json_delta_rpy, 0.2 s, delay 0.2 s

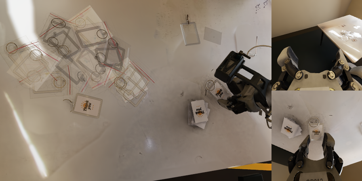R 416 -502 26, 16 15 -98, 70 -72 0, 42. L 355 434 306, 88 -40 -26, -41 -91 1, 126. Camera 298 2 708, 18 -35 -92, -6 -94 35

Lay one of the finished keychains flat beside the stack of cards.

{"right": {"position": {"x": -0.2, "y": -0.2, "z": 0.4}, "rotation": {"roll": -0.2, "pitch": -0.2, "yaw": -0.3}, "grip": 0.45}}
